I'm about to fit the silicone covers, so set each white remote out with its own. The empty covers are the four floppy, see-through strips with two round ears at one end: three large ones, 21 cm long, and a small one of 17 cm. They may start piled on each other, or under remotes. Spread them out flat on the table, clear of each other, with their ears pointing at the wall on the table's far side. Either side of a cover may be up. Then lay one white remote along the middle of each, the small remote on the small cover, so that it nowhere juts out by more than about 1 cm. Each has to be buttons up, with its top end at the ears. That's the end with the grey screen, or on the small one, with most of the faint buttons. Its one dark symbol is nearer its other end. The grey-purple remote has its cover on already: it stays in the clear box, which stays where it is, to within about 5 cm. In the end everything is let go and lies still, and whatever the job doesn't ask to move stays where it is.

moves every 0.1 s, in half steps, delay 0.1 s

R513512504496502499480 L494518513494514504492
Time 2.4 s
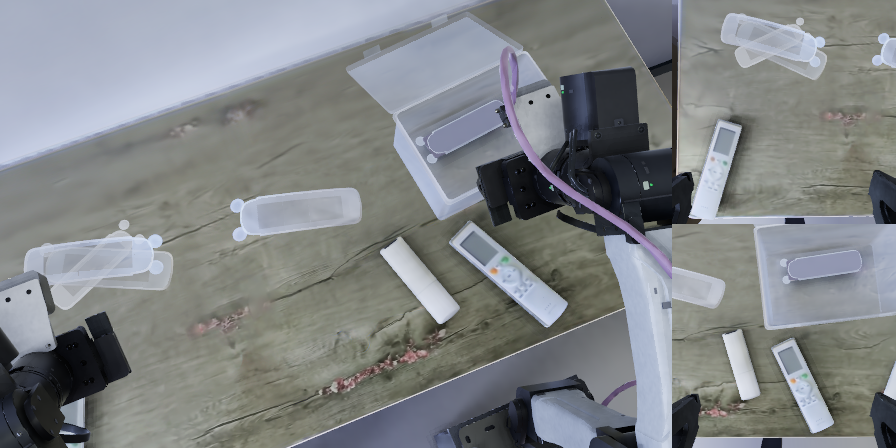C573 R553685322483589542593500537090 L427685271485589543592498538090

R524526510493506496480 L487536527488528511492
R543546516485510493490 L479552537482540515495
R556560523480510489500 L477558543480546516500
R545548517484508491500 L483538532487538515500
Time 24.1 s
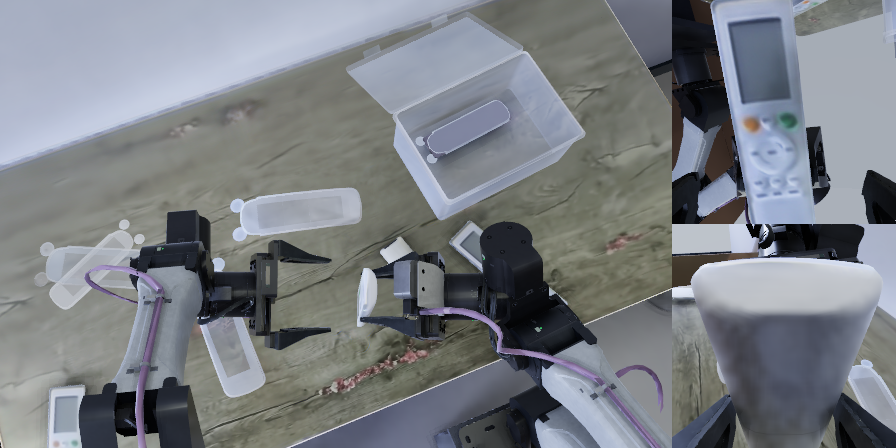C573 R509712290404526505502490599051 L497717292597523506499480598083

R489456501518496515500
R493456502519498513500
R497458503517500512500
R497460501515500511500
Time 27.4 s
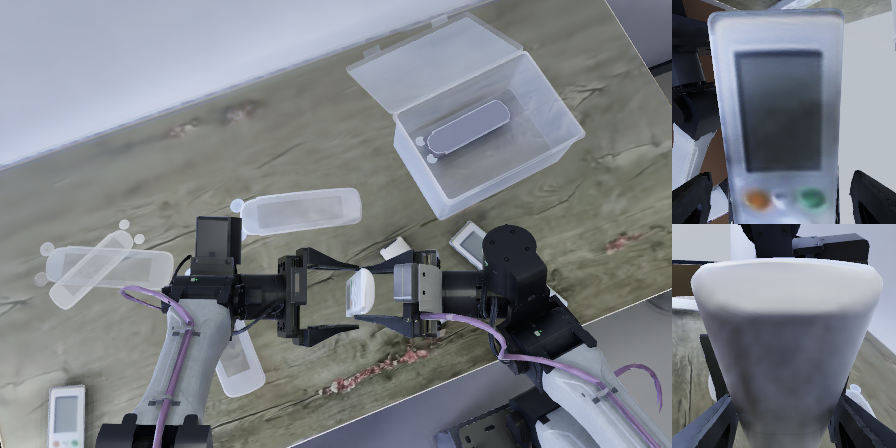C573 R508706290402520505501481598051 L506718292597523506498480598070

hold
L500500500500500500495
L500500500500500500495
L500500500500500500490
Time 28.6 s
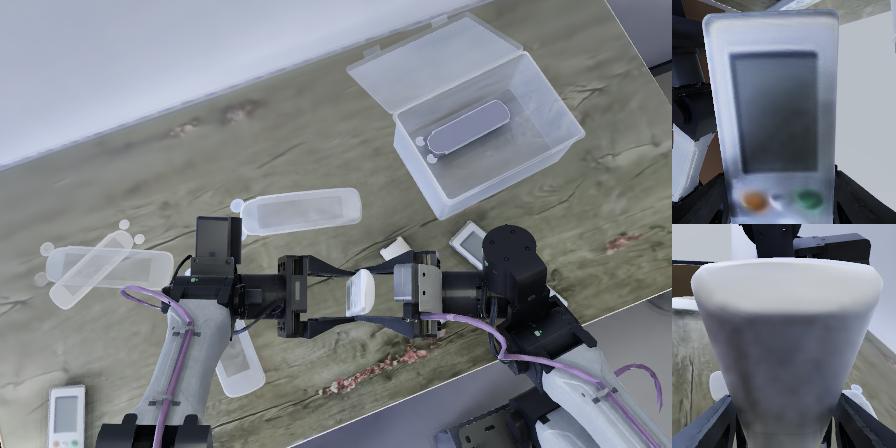C573 R508706289402520504501482598051 L507718292597524506498480598051

L500500500500500500505
hold
hold
R500502500500500500523
R499500502500500500523
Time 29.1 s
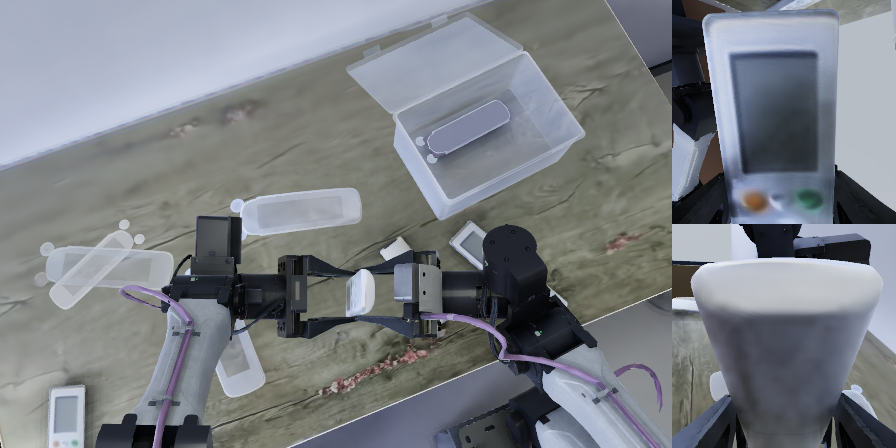C573 R508706289402520504501482598051 L507718292597524506498480598051

R500502500500500500513
R500504500
R522508499
R542510499
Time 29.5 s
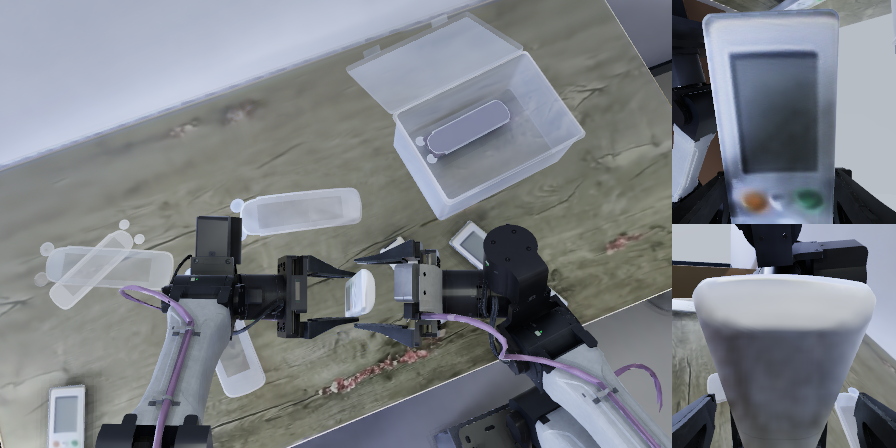C573 R508705290402519504500480598073 L506718292597524506498481598051

R557516506494506492500 L472496501
R558522509489506484500 L444496503
R542528514485508476500 L435502504507504511500
R530534518481510468500 L437510498511508523500
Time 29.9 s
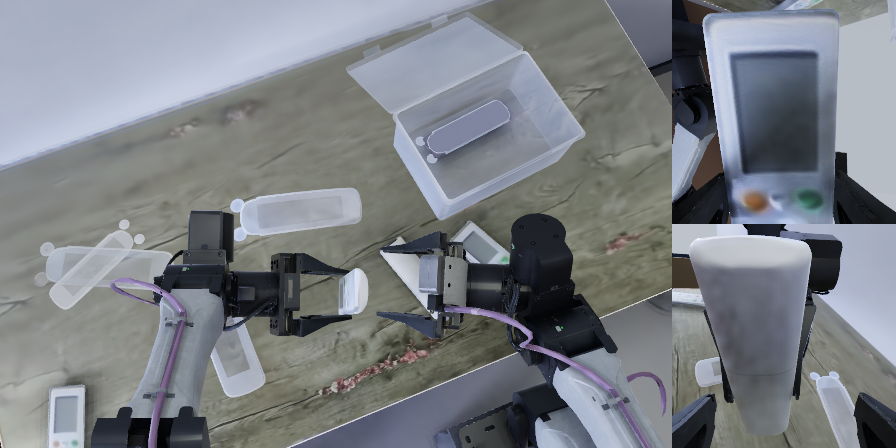C573 R516704294403522512506477597073 L502717294597525507499478598051

R518546521477512463500 L459520484515514532500
R518550529478516459500 L467526485516518539500
R516550533481518456500 L470534490517518544500
R518548535482518454500 L468538496518518546500
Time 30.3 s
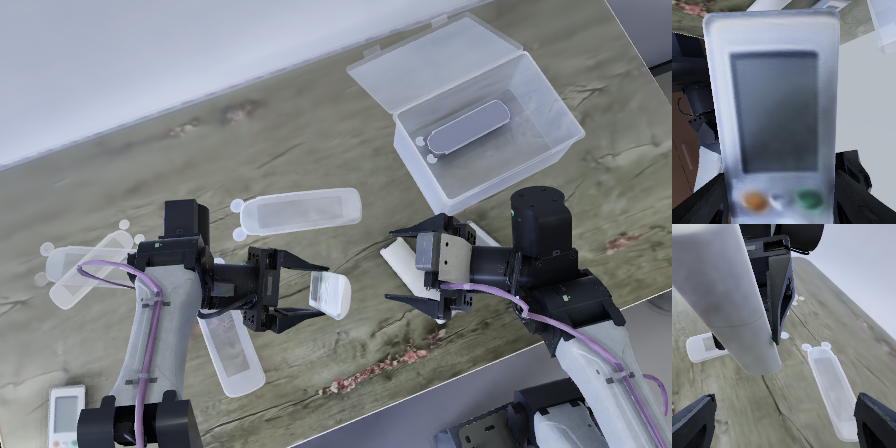C573 R518706300408537515509482598073 L496718294592538505508468594051

R515546532482514452500 L466540499518518546500
R515546532482514452500 L466538501520518547500
R515548530485510451500 L467536504520518547500
R518546529485510451500 L469534504522520547500
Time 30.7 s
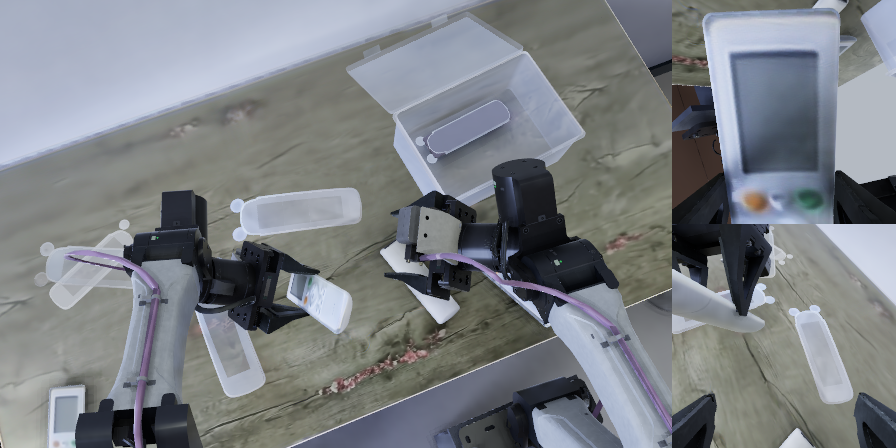C573 R518709307419555519511484598073 L491723295582557503523461589051

R520546528485508451500 L470532507522522547500
R521544526485506449500 L466528512526524549500
R522544522483504448500 L466526514527524547500
R523542520483502448500 L463526515528524549500
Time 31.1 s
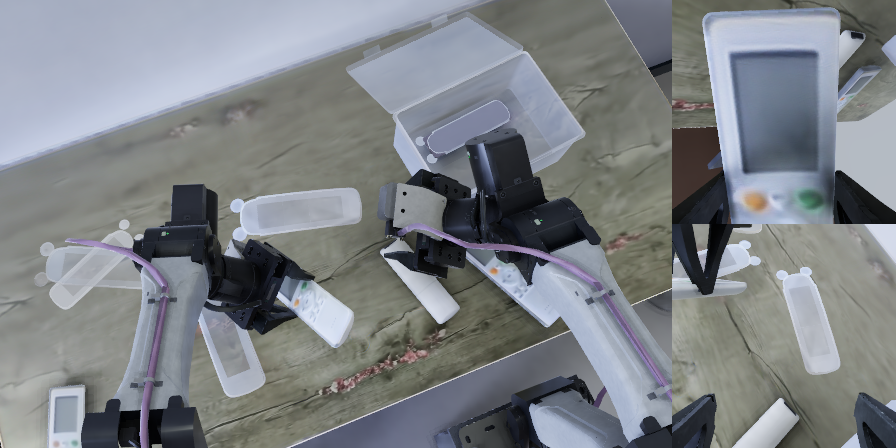C573 R519711314432571519511484598073 L488729295569573501541460582051

R523542518483500448500 L463526515528524549500
R527542515483498448500 L462522519528524549500
R527542513483496448500 L462520519528526549500
R528540511483494448500 L460520518528526549500
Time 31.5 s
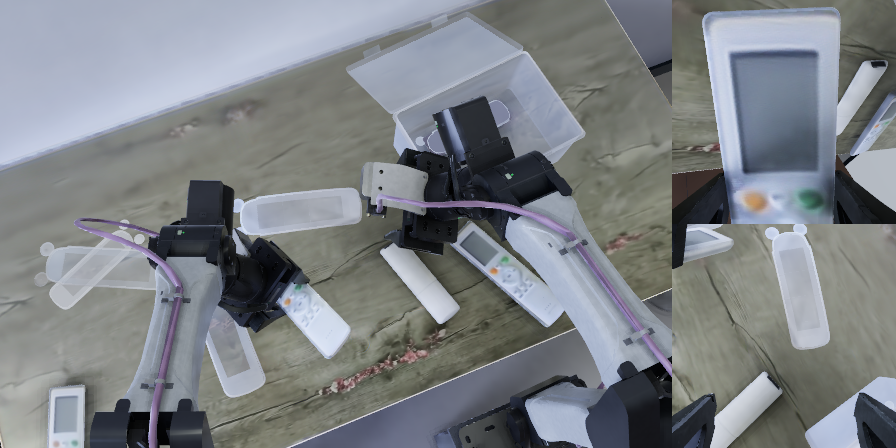C573 R519714321449585516507485599073 L485734296552585501559463572051

R528538509483492448500 L460520518525526551500
R528536509482490448500 L458520518525526551500
R529536508482488448500 L458522518523526552500
R530536504480488447500 L456522517523526552500
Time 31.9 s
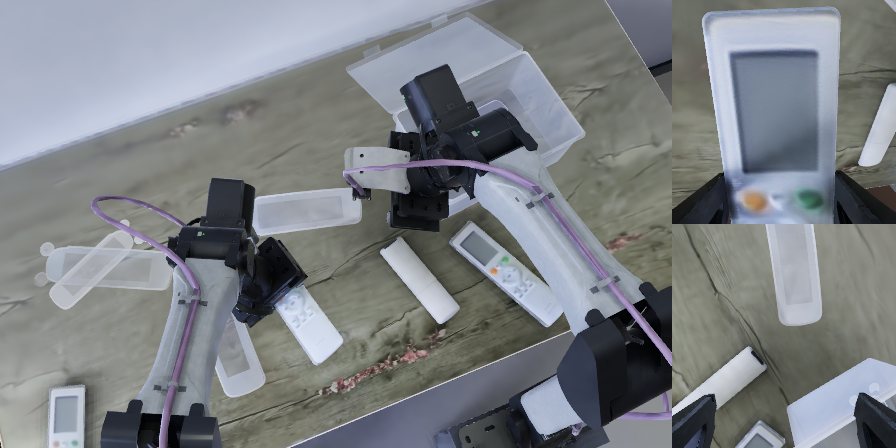C573 R519716328467594512500487599073 L482738298533594505575471559051

R532536500480488447500 L456520517521524551500
R534532494480488451500 L456518517520522549500
R534528488480488458500 L460510518518518542500
R535524482482492467500 L465506518516514535500
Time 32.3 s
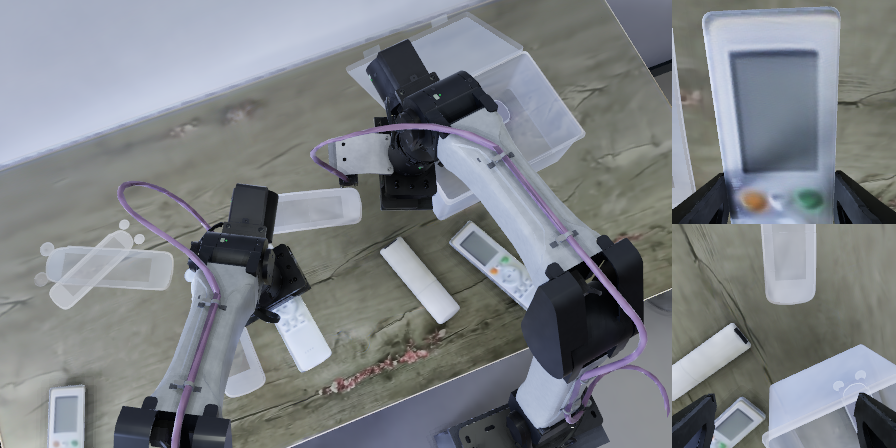C573 R519718334484598508492491599073 L479742299515599507587484547051

R532522481484494472500 L467504518513510530500
R527520482483494475500 L467506516512510527500
R524520485484494478500 L470508515511510525500
R521520488484494478500 L470510513510510527500
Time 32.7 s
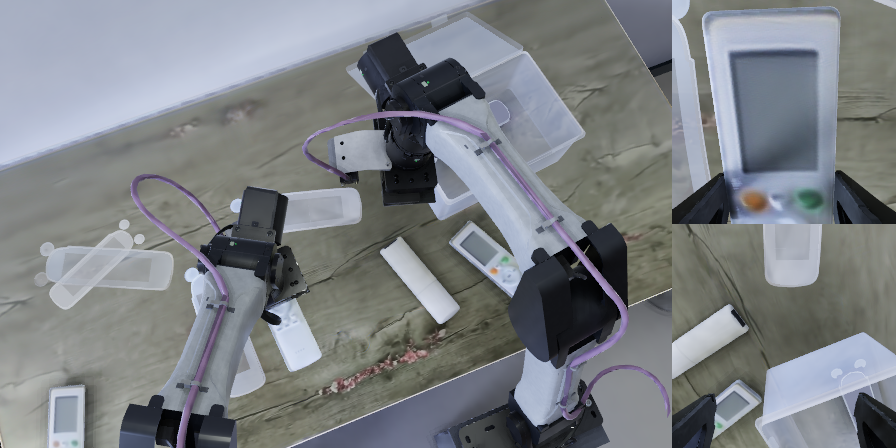C573 R521719335492600506489493599073 L477743300505599511591491541051

R521520482485496480500 L475508511508506521500
R520518477485496482500 L478504510507504517500
R520518473486496485500 L480500508506502513500
R518516472485498487500 L481502506505500510500
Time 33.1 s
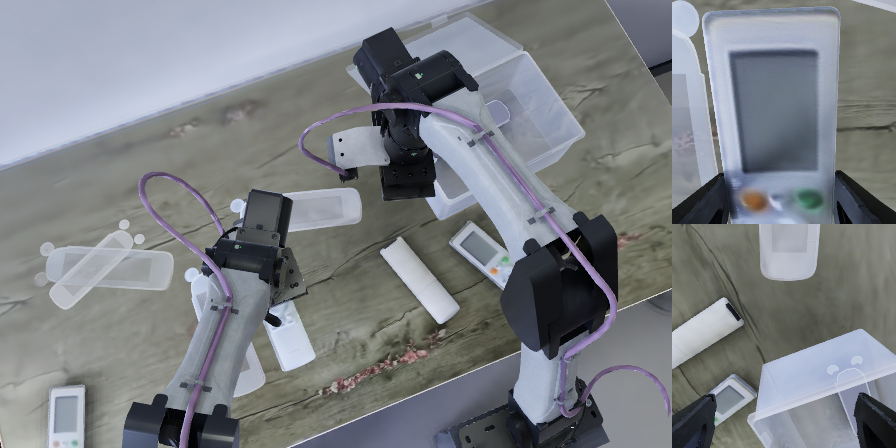C573 R522720337496600505488494599073 L475744301500599513593495537051

R515518473485498487500 L483500507503500509500
R515518473485498487500 L483500507503500509500
R514514477489498490500 L485498506504500508500
R511508485492500493500 L490498505503500505500
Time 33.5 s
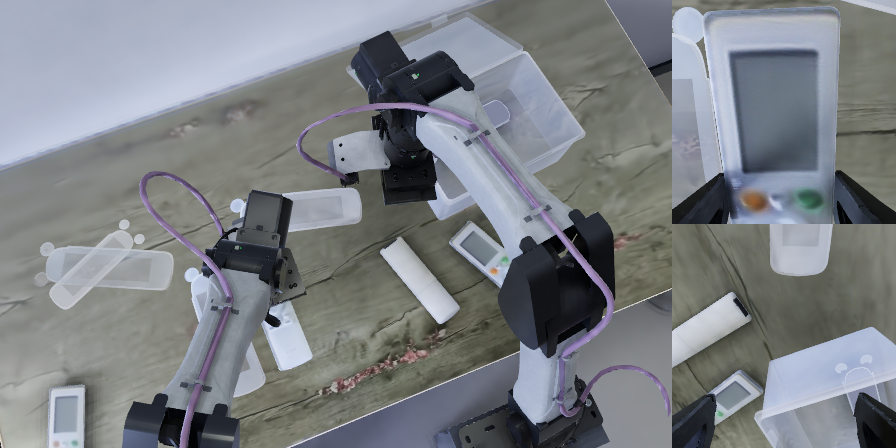C573 R522721335499600502487498599073 L474745301497599514593497537051

R508504490 L495500503
R504502493
R501502496
R500502500
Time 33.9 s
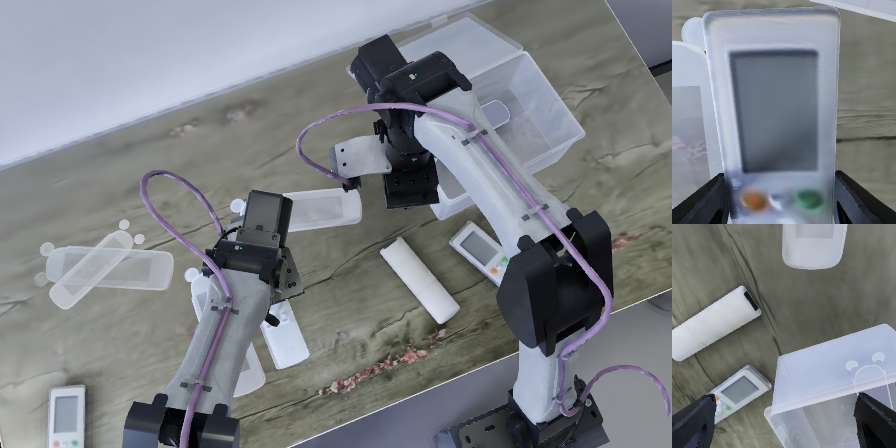C573 R524721333501600499486501599073 L473745302495599515593499536051

hold
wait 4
L473502487
L446506478
L422504468
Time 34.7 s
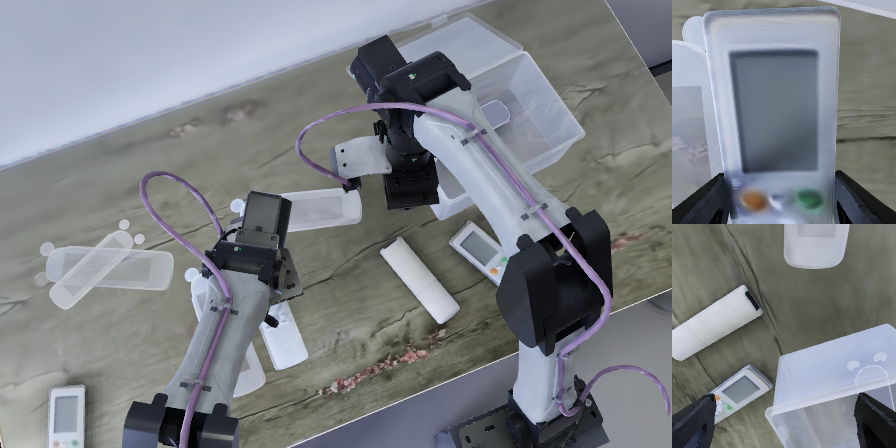C573 R524721333502600499486502599073 L472746301495599514593499536051

L439494482
L453502491507504498500
L466514495508506496500
L467522491505506497500
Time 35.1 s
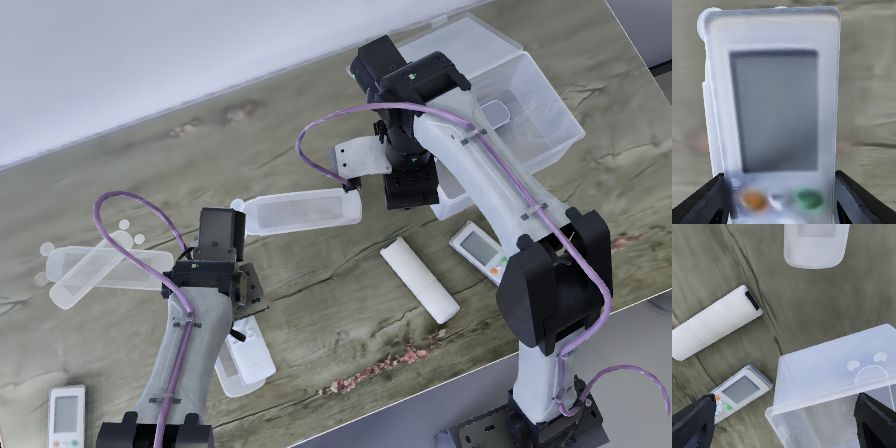C573 R524721333502600499486502599073 L461748296494599513592501538051

L466518495505504497500
L475510504508504496500
L489510509508504496500
L497512509506502496500
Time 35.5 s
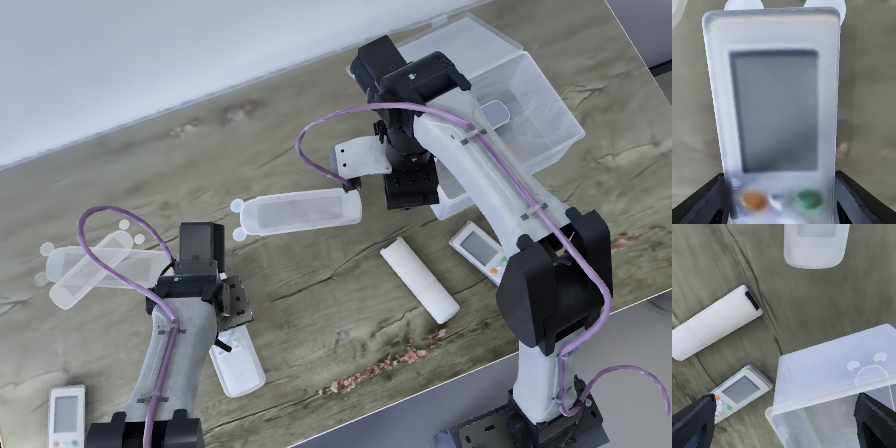C573 R524721333502600499486502599073 L455752293493599512593502537051

L501512509506502496500
L502516507
L501520504
L501522504
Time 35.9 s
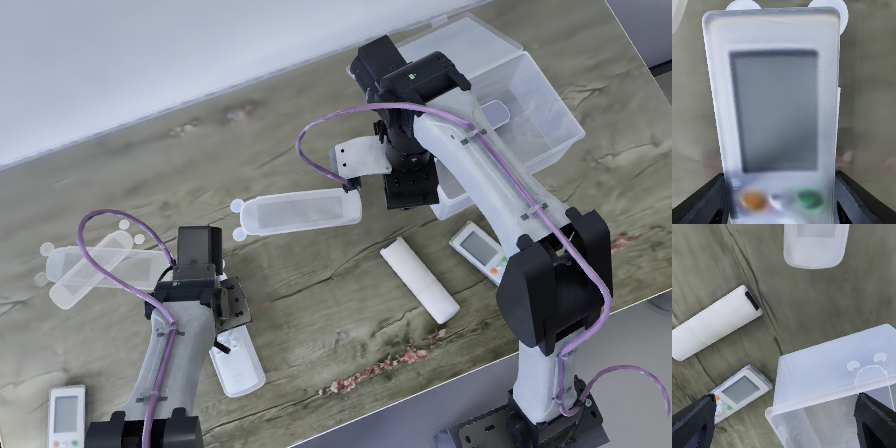C573 R524721333502600499486501599073 L455753294494599515593501536051

L501520504
L501518503
L502516501
L500514500
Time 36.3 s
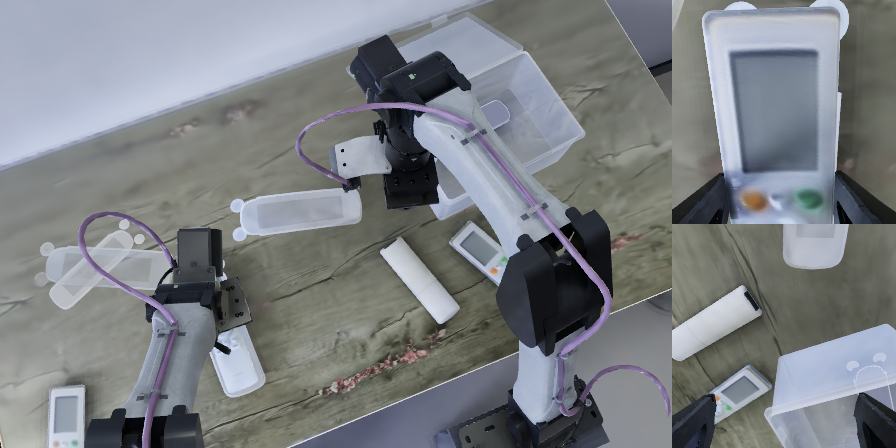C573 R524721333501600499486501599073 L455755294494598516593500536051

L501514498
L501512498
L503506499
hold
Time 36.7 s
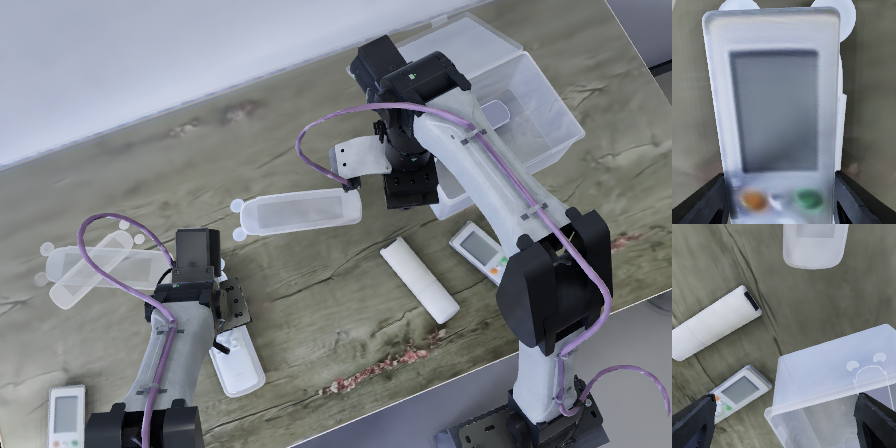C573 R524721333501600499486501599073 L455756294495599515593499536051

hold
hold
hold
R489508501500500500508 L500472500499500502531
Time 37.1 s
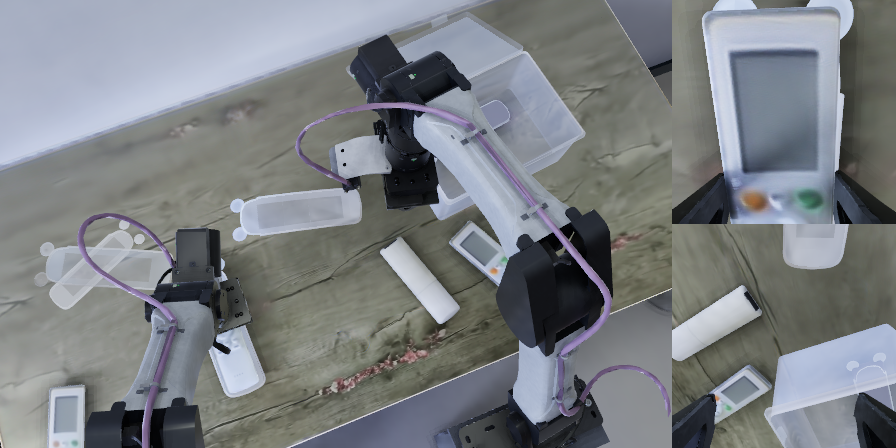C573 R524721333501600499486501599073 L455756294496599515593499536051

R478516501500500500508 L500446500499500502531
R460526501 L483428507498486499518
R446532503 L468418515499472497500
R437536505 L451434520497458495500
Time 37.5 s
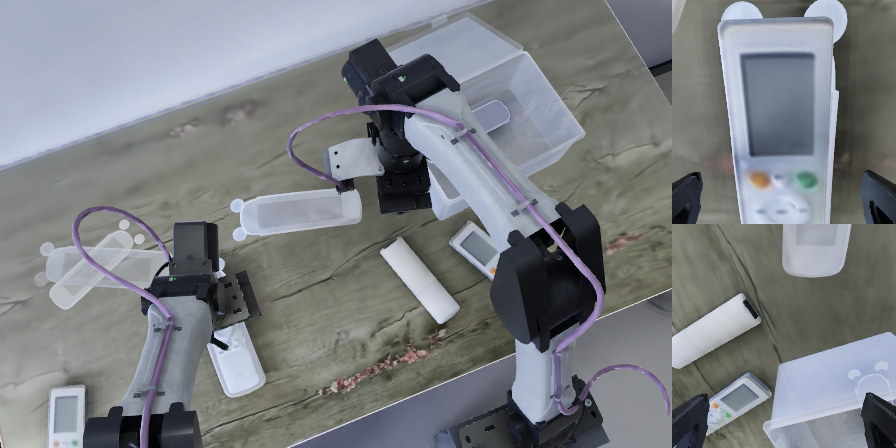C573 R521725333502600498486503599080 L454752295496599514593499538081

R432538509 L443456513494452492500
R431538511 L443482506491448491500
R429538512 L444500505488448492500
R429536510 L447506508488448492500
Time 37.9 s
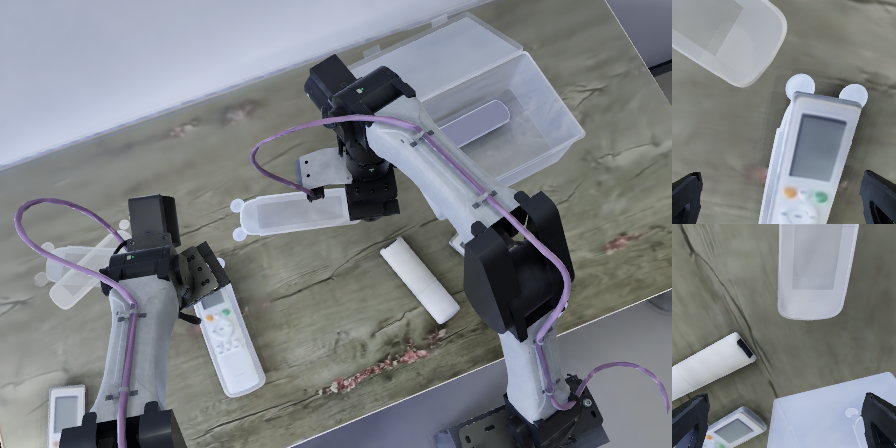C573 R511732334503600497485503599080 L443744300495599514581496558081

R429536510 L445502513490448492500
R430536508 L444498517492446491500
R432536507 L442498517491446491500
R439532505 L443500513491446491500
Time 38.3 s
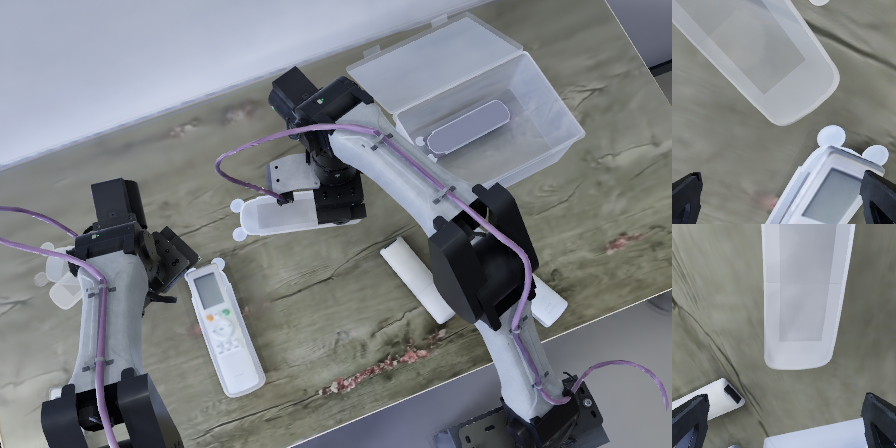C573 R500739335503600498486502599080 L433745304495599510564495577081

R446528505 L445502513490446492500
R452522505 L448502510488446492500
R456520504 L448502510488446492500
R463518503 L449502508488446492500
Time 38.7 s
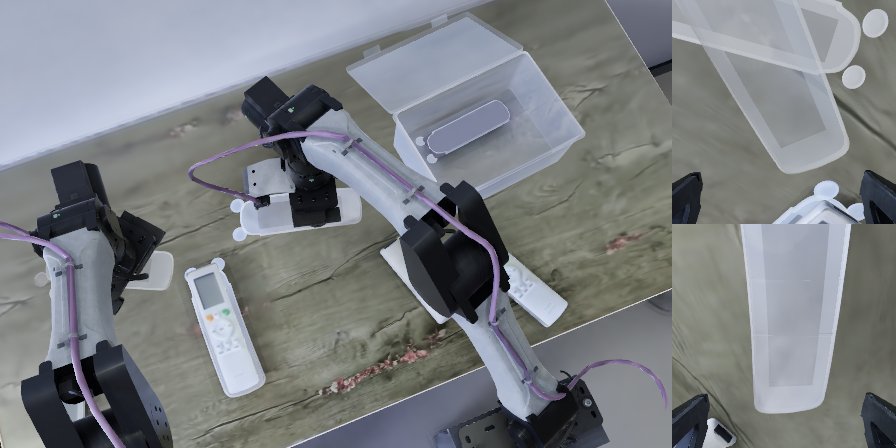C573 R491745336502600499486502599080 L423746308497600507543495590081

R471514499 L455502502488450492500
R480510497 L467502498488458492500
R484506497 L478502495490466492500
R486504497 L485502493489474494500
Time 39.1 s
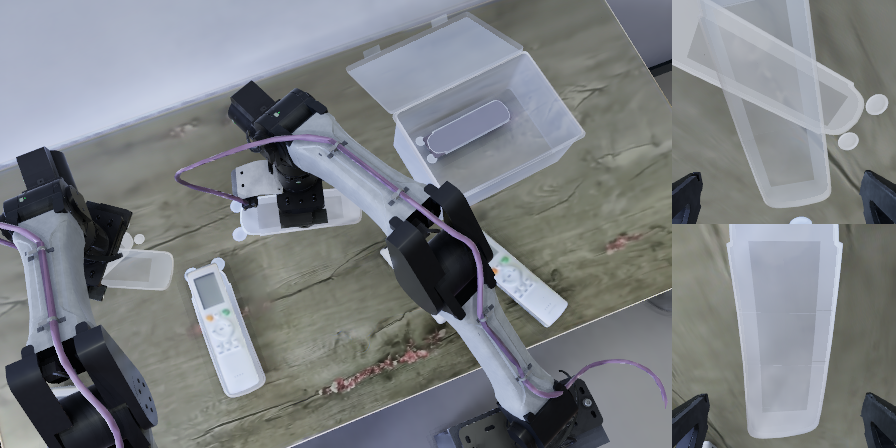C573 R487748337502600499487501599080 L414746312498600505521496598081

R489502496 L487502494491478495500
R491502495 L487502494491480495500
R494502494 L487502494491482495500
R492502493 L487502494491484495500
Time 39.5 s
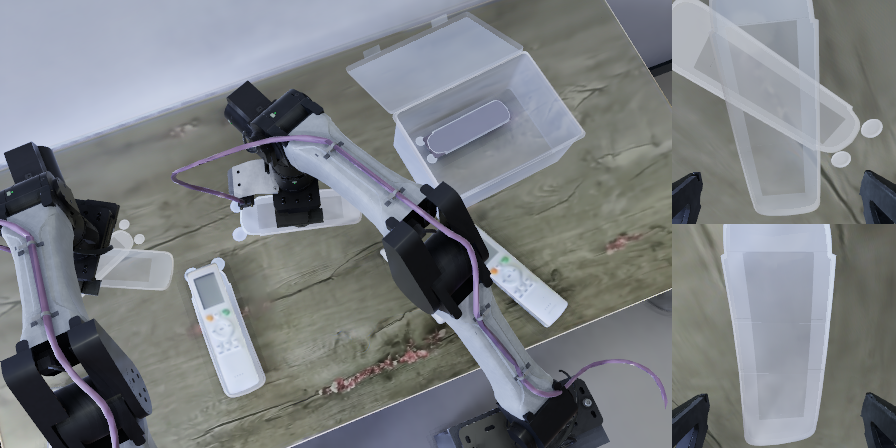C573 R486748337501600500487500599080 L411747313499600504512497599081

R494504494 L489502494491484495500
R494502494 L492502491491486497500
R494502492 L497502489492488497500
R496500492 L502502488492492497500
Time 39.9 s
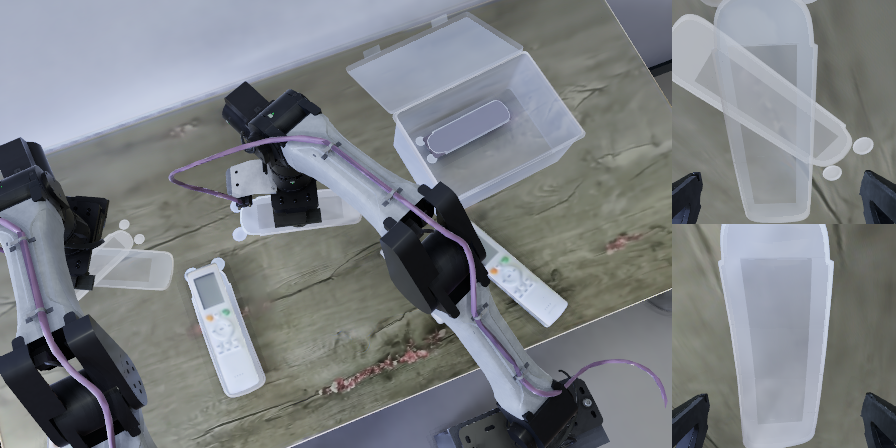C573 R485749337501600500487500599080 L408747314500600503507497600081

R496500492 L504502489492494497500
R498500493 L504502489492494497500
R498500493 L503502491494494498500
R498500493 L501502490494496498500
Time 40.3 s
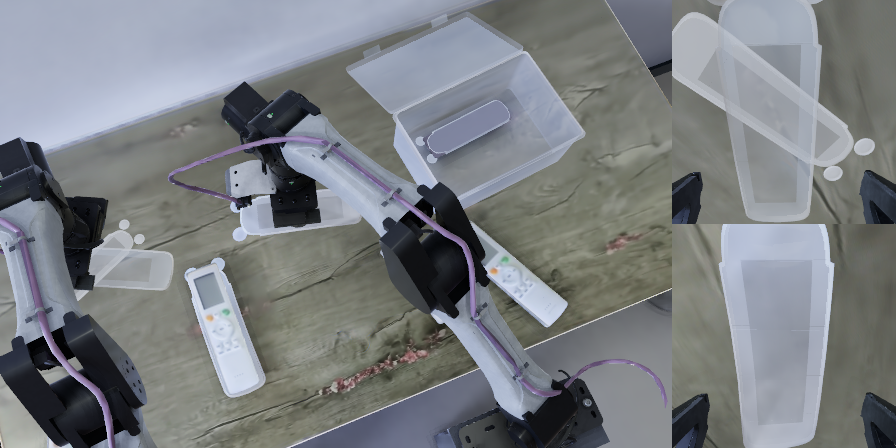C573 R485749337501600500487500599080 L408746314500600502505498600081

R499500496 L501502490494496498500
L500502494
L499502496
hold
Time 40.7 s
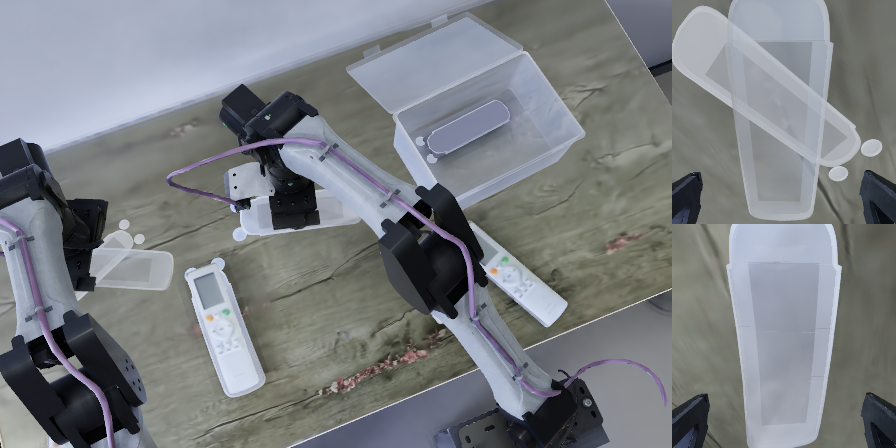C573 R485749336502600499486501599080 L409747313502600500503500600081

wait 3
R500520500 L498520499
R500536500502502501500 L498534499501502503500
R500550500 L496546499
R500540500 L496538499
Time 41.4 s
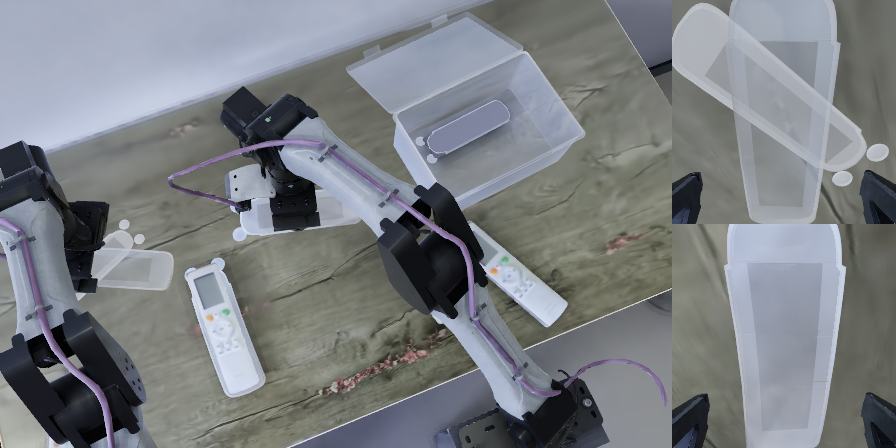C573 R485751336502600499487502599080 L409749312502600499503501600081

R494530506 L494530506
R494526506 L494528506
R497530503 L495530503
R499532502 L496532501
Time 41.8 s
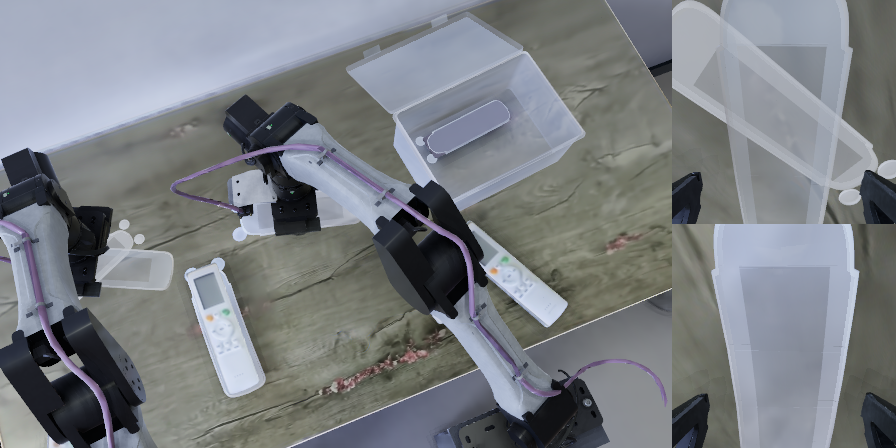C573 R485755336502600499487501599080 L409753312502600500503500600081

R500530500 L496530499
R500530500 L496528499
R500528500 L498528499
R500524500 L498524499
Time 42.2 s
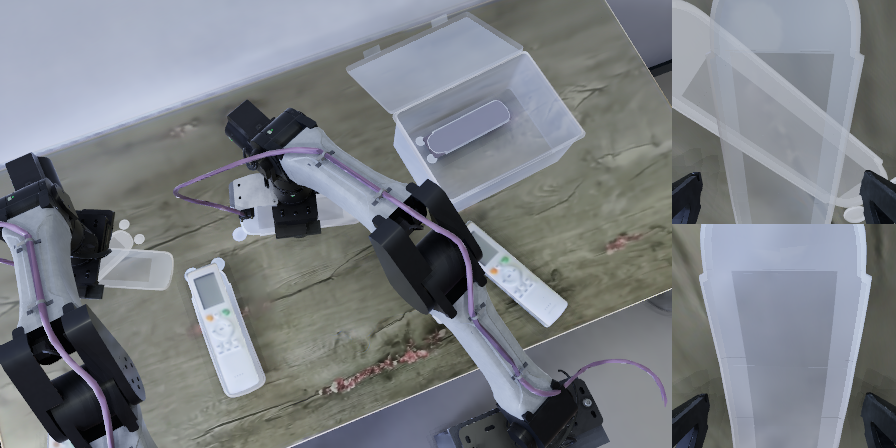C573 R485759336502600499487501599080 L408756312502600500503500600081

R500520500 L498520499
R500514500 L498514499
R500512500 L498512499
R503510499 L499510497
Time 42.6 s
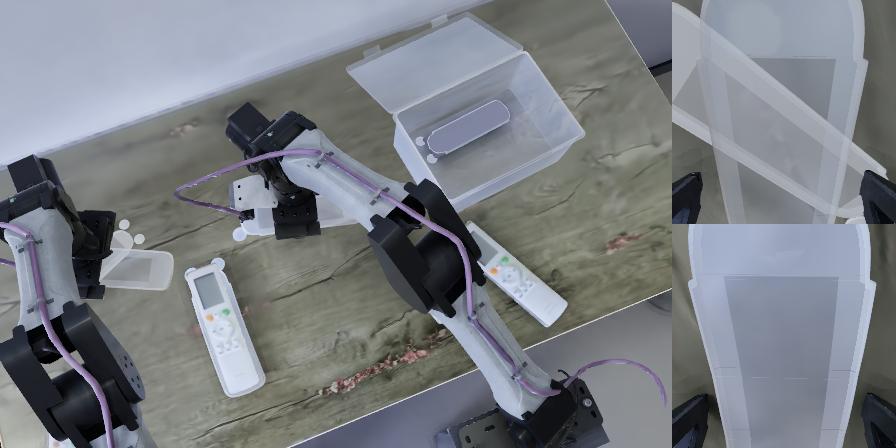C573 R485760336501600500487500599080 L408758312501600500503500600081

R503510499 L499510497
R503510499 L499510497
R503510499 L499506497
R503510499
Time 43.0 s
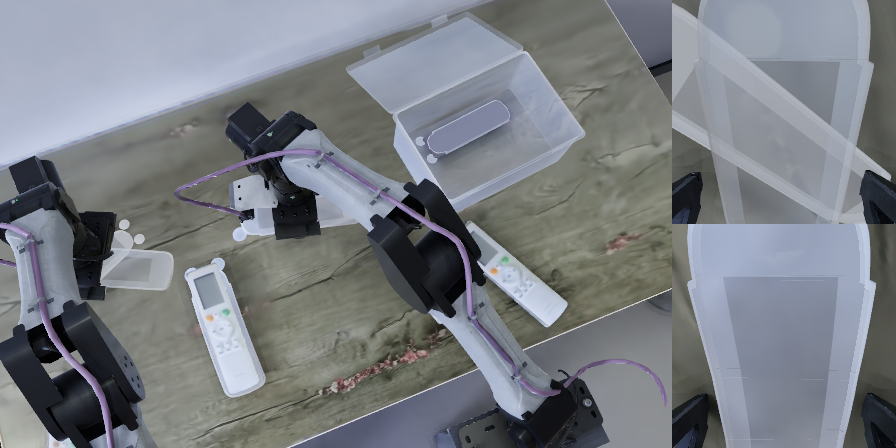C573 R485760336501600500487500599080 L408759312501600500503500600081

R503510499
R503510499
R503510499500500500495 L501502498498502499495
R503510499500500500495 L501502498498502499495
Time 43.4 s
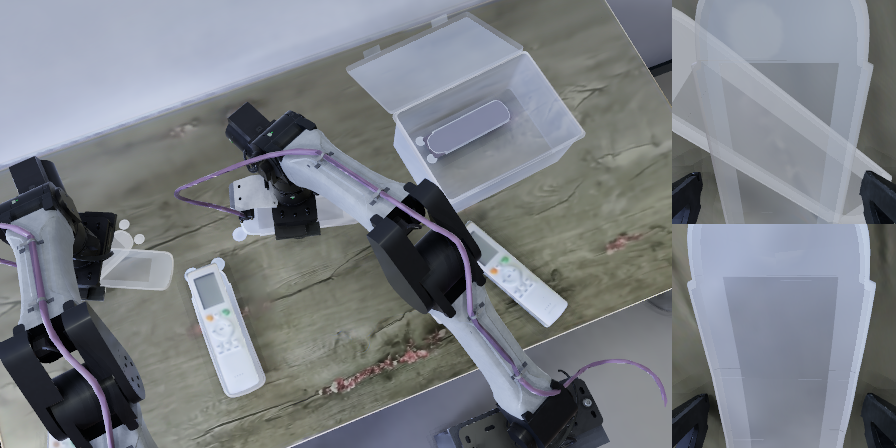C573 R485760336501600500488500599079 L408759312501600500504500600080

R503510497498500499494 L501502498498500499494
R504510495498500499494 L501502496498500499494
R504508495498500499494 L501502496498500499494
R504510495498500499494 L502500494496500499494
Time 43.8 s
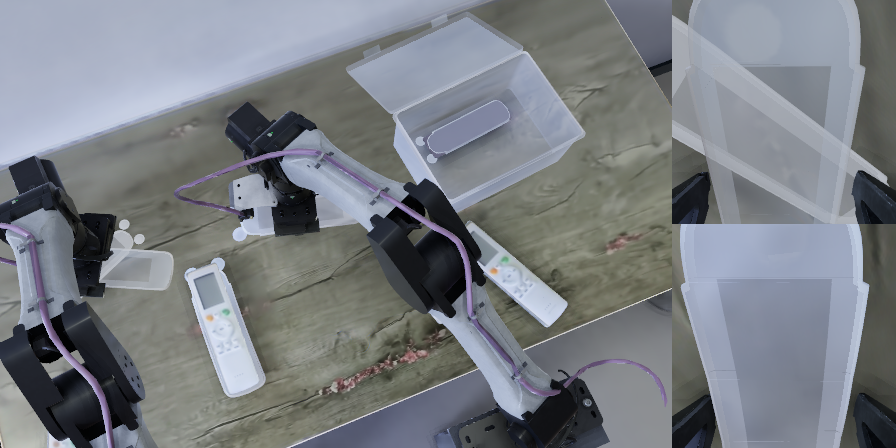C573 R485760337501600501488500599072 L408759313500600501504499600073

R504510495498500499494 L504500495496500499494
R504508495498500499494 L502500494496500499494
R506508496499500497494 L504500495496500499494
R506508496499500497494 L504502495498500499494
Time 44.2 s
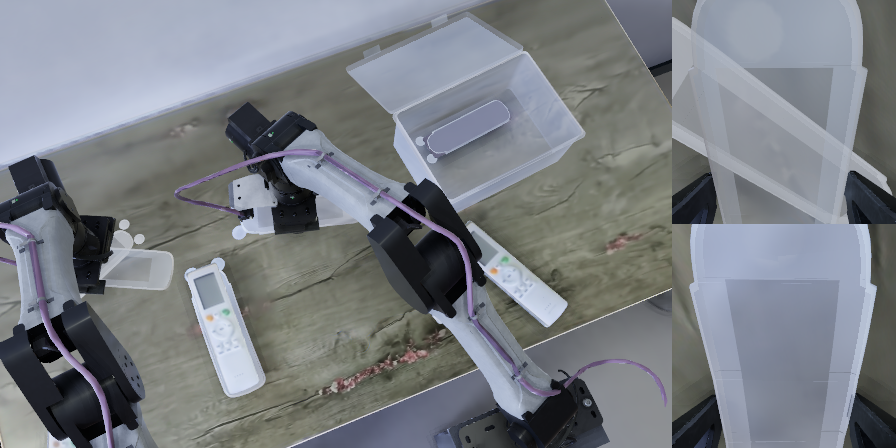C573 R484761337500600501488499599065 L408759313500600501504499600064

R506508496497500497494 L504502495499500497494
R506508496497500497494 L504502495499500497494
R506508496499500497507 L504502495498500499494
R506508496 L503502497498500499494
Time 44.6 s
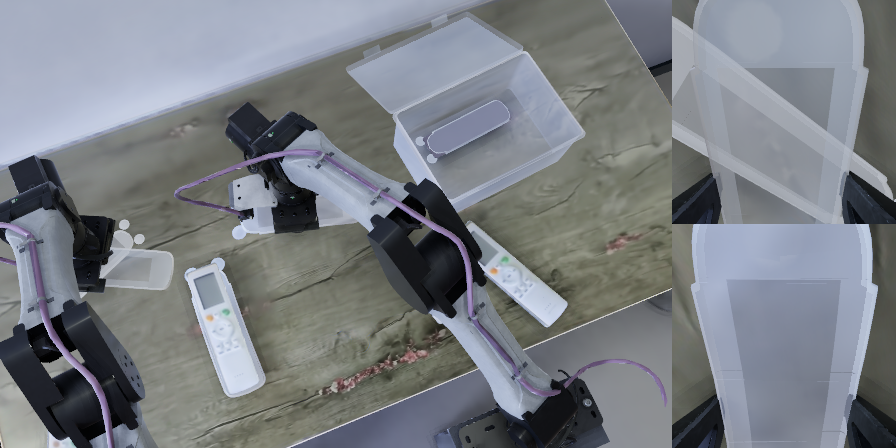C573 R484761337500600501488500599062 L408759313500600501504499600060

R506508496 L503502497498500499495
R506508496 L503502497498500499507
R506480496 L503476497
R506450496 L503452497
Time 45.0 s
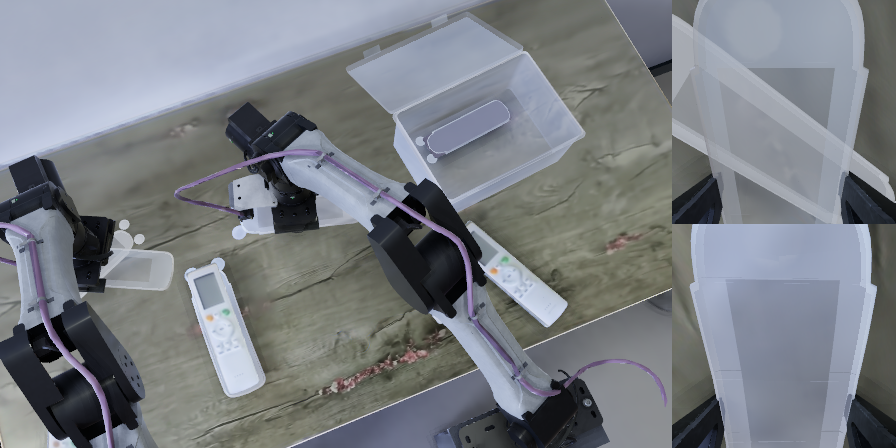C573 R484761337500600501488499599062 L408759312501600500504500600059

R509424491497516497500 L506424487500512500500
R511398487498530499500 L503398491506524502500
R520400473502544501500 L505396478513536504500
R530402459503550503500 L507392466519544506500
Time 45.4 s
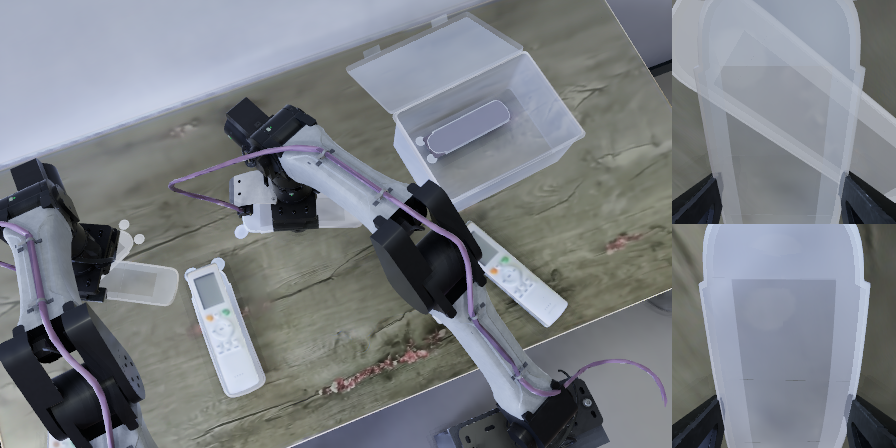C573 R486756335503600498496502600062 L411756306505599491511508599059

R536410449505554504500 L509408453521548507500
R536424449507556504500 L510432451523550508500
R533444450508558507500 L507454454523552508500
R530458453510558508500 L505462460525552508500
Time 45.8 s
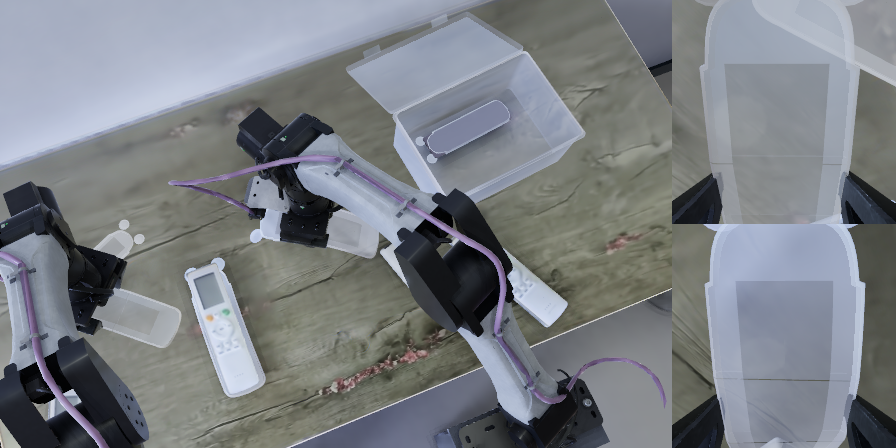C573 R493748325506600495521503598062 L416748292507599489532509594059

R527462456512558508500 L502462467528552509500
R522460459513558511500 L502460469530552512500
R521460461513560511500 L502460469530552512500
R523460461513560511500 L502464469528554511500
